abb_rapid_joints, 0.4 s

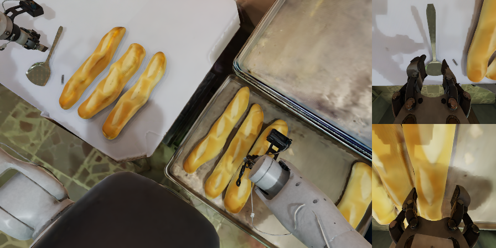R joints -131 65 119 -115 78 37 9, 402 -181 34, 26 0 -97, -3 -100 -1, 89. L joints 99 25 -59 -65 -26 -39 -38, 319 697 97, 26 -1 -96, -4 -100 0, 35. Camera 208 -10 890, 20 13 -97, 56 -83 0
T_ROB_R: MoveAbsJ [-131.0,64.7,118.8,-115.1,78.4,37.3,9.0], vmax, fine, tool0;
T_ROB_R: g_MoveTo 89.0;
T_ROB_L: MoveAbsJ [99.4,25.0,-59.3,-65.5,-25.8,-38.5,-38.1], vmax, fine, tool0;
T_ROB_L: g_MoveTo 34.5;

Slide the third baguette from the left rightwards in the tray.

T_ROB_R: MoveAbsJ [-133.1,65.4,116.9,-114.5,78.3,36.0,7.2], vmax, fine, tool0;
T_ROB_R: g_MoveTo 88.9;
T_ROB_L: MoveAbsJ [98.8,24.5,-59.4,-65.5,-25.6,-38.4,-38.2], vmax, fine, tool0;
T_ROB_L: g_MoveTo 34.0;
